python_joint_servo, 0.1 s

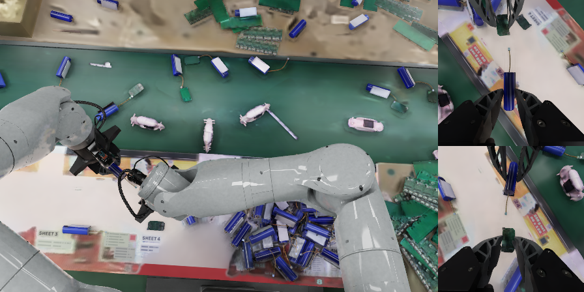R joints -15 -94 -11 -92 126 42 -55, 285 215 58, 16 30 -94, 87 -50 -1, 23. L joints 148 40 -106 -87 -24 -30 -47, 355 330 50, -17 -23 -96, -80 61 0, 19. Camera 92 40 1037, 32 2 -95, 6 -100 0
right.servo_j([-0.264, -1.634, -0.195, -1.611, 2.191, 0.735, -0.954])
right.gripper.move(0.023)
left.servo_j([2.592, 0.694, -1.843, -1.517, -0.412, -0.526, -0.823])
left.gripper.move(0.019)

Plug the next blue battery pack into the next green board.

right.servo_j([-0.264, -1.632, -0.196, -1.614, 2.192, 0.736, -0.956])
right.gripper.move(0.000)
left.servo_j([2.566, 0.684, -1.835, -1.556, -0.409, -0.504, -0.826])
left.gripper.move(0.000)
